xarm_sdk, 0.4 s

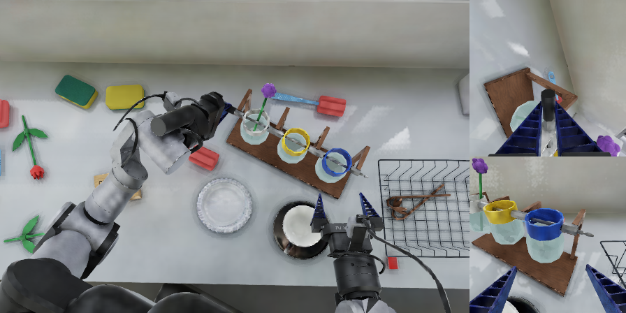R 441 -167 130, 85 45 -28, 47 -88 1, 99. L 514 187 157, 71 -12 -70, 70 -1 71, 18. Camera 196 3 1002, 24 12 -96, 45 -89 0
right.set_servo_cartesian([441.3, -167.2, 129.7, 177.8, -73.8, 30.1])
right.set_gripper_position(817)
left.set_servo_cartesian([513.8, 186.8, 157.4, 134.5, 4.4, 84.6])
left.set_gripper_position(147)

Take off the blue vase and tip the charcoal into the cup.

right.set_servo_cartesian([450.0, -152.6, 126.8, 180.3, -74.8, 28.9])
right.set_gripper_position(819)
left.set_servo_cartesian([513.8, 186.8, 157.4, 134.4, 4.3, 84.5])
left.set_gripper_position(0)
